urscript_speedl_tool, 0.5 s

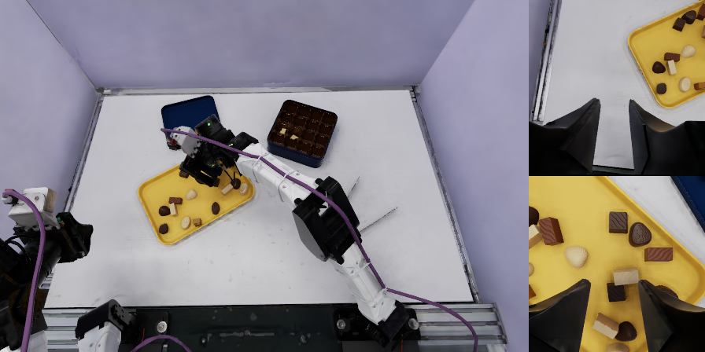R -187 736 374, -67 72 18, 29 3 96, 53. L -403 592 168, -9 54 84, 100 0 10, 30. Camera 803, -1 90 44, 100 1 0

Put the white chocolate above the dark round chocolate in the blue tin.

speedl(in_tool([-0.001, 0.001, 0.000, 0.00, 0.00, -0.01]), a=5) # right
rq_move(96) # right
speedl(in_tool([0.000, 0.000, 0.000, 0.00, 0.00, 0.00]), a=5) # left
rq_move(164) # left
